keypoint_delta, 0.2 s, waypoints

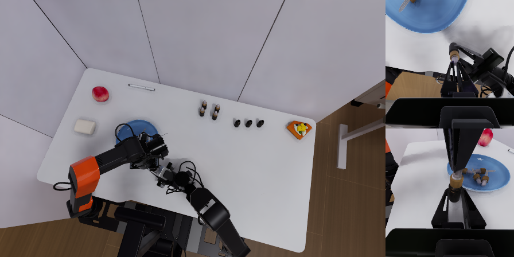R -173 960 136, -87 21 45, 46 0 89, 22. L -178 906 138, 0 100 -2, 100 0 5, 5. Camera 1021, 0 95 31, 100 0 0

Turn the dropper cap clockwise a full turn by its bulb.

R500499500509498518488498479 L501500500492500492505500511
